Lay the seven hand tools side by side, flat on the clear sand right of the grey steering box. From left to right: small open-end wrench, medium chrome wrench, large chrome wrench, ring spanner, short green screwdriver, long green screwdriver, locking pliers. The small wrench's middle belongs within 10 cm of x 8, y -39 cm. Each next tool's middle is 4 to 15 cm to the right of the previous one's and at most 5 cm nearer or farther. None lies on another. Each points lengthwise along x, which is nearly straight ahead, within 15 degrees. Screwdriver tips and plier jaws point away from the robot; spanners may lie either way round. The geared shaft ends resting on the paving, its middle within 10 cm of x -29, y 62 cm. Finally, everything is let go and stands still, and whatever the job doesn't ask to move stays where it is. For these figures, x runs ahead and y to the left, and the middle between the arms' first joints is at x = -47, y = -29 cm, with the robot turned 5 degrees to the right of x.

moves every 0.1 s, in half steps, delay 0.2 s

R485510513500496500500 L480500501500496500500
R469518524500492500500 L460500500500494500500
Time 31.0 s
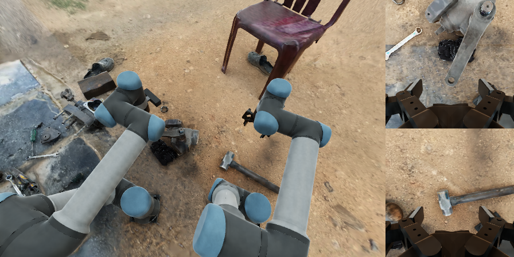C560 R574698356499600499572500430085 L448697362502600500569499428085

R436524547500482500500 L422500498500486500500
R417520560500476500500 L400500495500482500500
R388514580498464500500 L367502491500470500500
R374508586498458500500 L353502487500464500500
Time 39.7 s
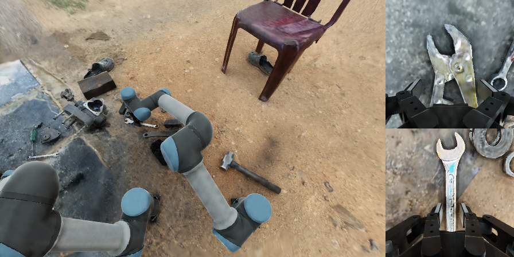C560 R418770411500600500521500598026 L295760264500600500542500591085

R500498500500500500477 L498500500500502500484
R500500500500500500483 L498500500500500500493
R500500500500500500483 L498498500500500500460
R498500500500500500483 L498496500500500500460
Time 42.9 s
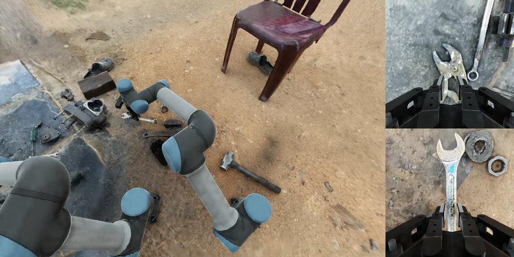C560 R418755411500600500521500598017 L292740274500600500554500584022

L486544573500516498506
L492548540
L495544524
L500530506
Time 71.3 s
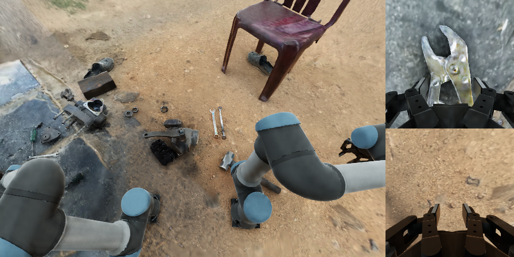C560 R683710326499600500553500415036 L299755269501600500536500593069

L496450502
L496470502
L496480502
L496488502
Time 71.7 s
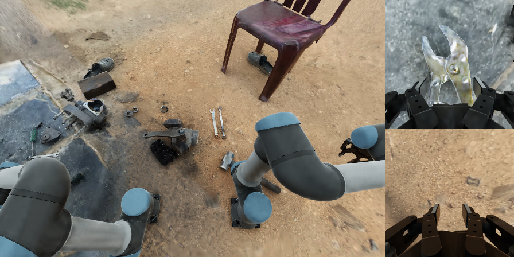C560 R683710326499600500553500415036 L299748269501600500536500593069

L496490502
L496490502
L498492502
L498494502
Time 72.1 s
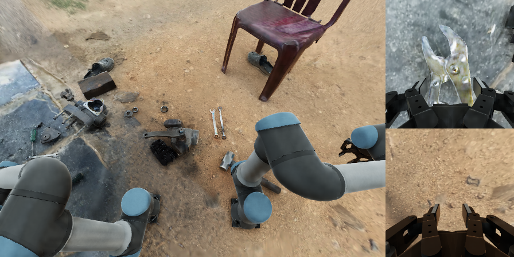C560 R683710326499600500553500415036 L299746269500600500536500593069

L500498500
hold
hold
hold
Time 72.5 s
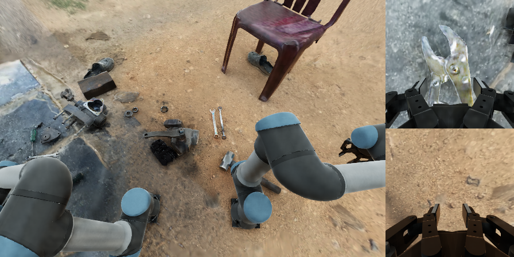C560 R683710326499600500553500415036 L298746269500600500536500593069

L509486514
L517472527
L535446552
L545432568
L562416589500504500490
L571412601500506500490
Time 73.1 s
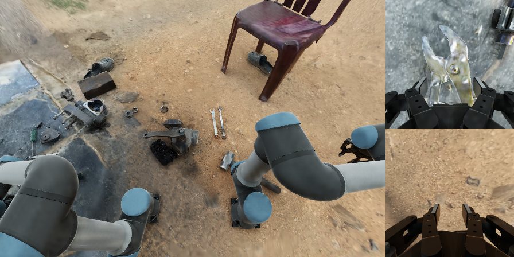C560 R683710326499600500553500415036 L302739275500600500536500593069

L582414610500510500490
L586418612500510498490
L590428614500510498490
L592432616500510498490
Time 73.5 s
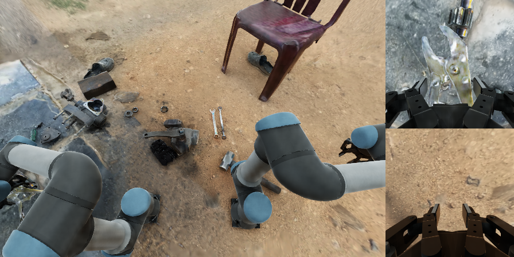C560 R683710326499600500553500415036 L315723293500600500540500592069

L598442615500512500490
L600446617500514500490
L606458615500514500490
L606462617500514500490
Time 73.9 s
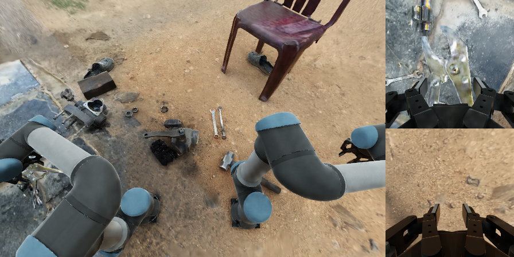C560 R683710326499600500553500415036 L331711314500600500546500589069

L612470613500516500490
L614474613500516500490
L620482610498516498490
L620486608498516498490
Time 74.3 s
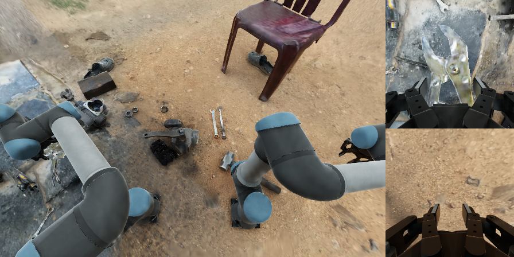C560 R683710326499600500553500415036 L351703335499600500554500584069

L623490606498516498490
L623492604500518500490
L629496602500518500490
L629496598500518500490
